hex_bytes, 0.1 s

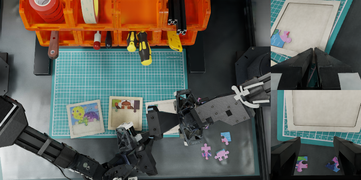R 169 745 55, 1 100 4, -18 -4 98, 42. L 73 771 6, 68 52 52, 44 28 -86, 0. Camera 790, 3 98 19, 100 -3 0

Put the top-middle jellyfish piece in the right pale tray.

77477F8068047F67D5420800800800800800800FFF
